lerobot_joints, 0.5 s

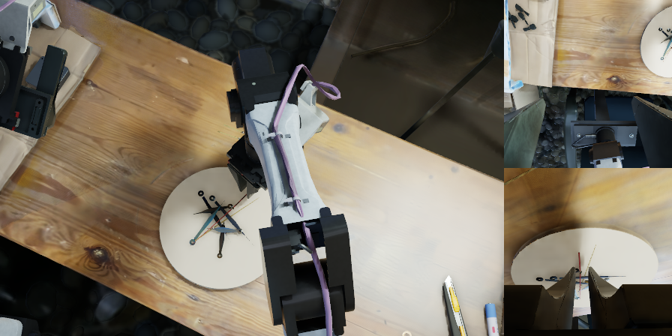R joints 31 138 118 -73 1 55, 362 16 42, -3 -4 -100, -41 -91 5, 13. L joints 12 85 111 -88 5 10, 271 279 327, 49 2 -87, 2 -100 -1, 87. Camera 20 -113 1111, 33 12 -94, 35 -94 0
{"right_j1.pos": 30.5, "right_j2.pos": 137.7, "right_j3.pos": 118.2, "right_j4.pos": -73.0, "right_j5.pos": 1.0, "right_j6.pos": 55.2, "right_grip.pos": 15, "left_j1.pos": 12.1, "left_j2.pos": 84.6, "left_j3.pos": 110.9, "left_j4.pos": -87.5, "left_j5.pos": 4.7, "left_j6.pos": 10.1, "left_grip.pos": 100}

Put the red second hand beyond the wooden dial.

{"right_j1.pos": 30.9, "right_j2.pos": 136.3, "right_j3.pos": 115.5, "right_j4.pos": -70.6, "right_j5.pos": -0.1, "right_j6.pos": 56.1, "right_grip.pos": 15, "left_j1.pos": 12.1, "left_j2.pos": 84.6, "left_j3.pos": 110.9, "left_j4.pos": -87.5, "left_j5.pos": 4.7, "left_j6.pos": 10.1, "left_grip.pos": 100}
